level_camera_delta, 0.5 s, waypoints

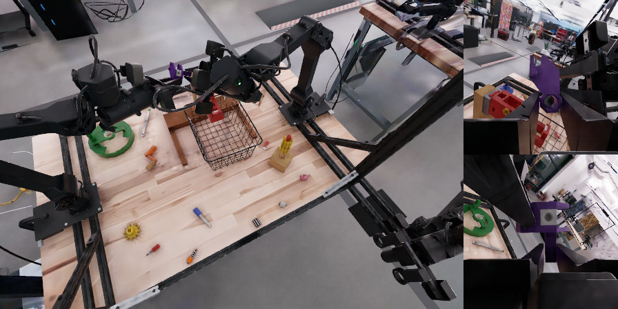R -115 412 490, -84 18 52, 22 -75 62, 11. L -147 410 458, 71 12 69, 69 -32 -65, 19. Camera 774, 1 87 50, 100 -1 0

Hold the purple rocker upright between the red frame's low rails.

R500500500500500500514 L500500500500500500481
